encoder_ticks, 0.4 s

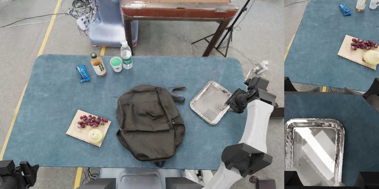R joints -28 139 136 -69 -1 15, 449 -475 94, 28 -13 -95, -67 -74 -10, 33. L joints 61 63 72 -67 36 49, 174 417 237, 72 9 -69, 6 -100 -7, 50. Camera 206 -7 878, 38 -1 -92, -2 -100 0
1730,3626,3600,1261,2038,2218,33,2747,2768,2869,1284,2452,2603,50

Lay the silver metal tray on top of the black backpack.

1710,3679,3689,1228,2062,2227,32,2747,2768,2869,1284,2452,2603,50
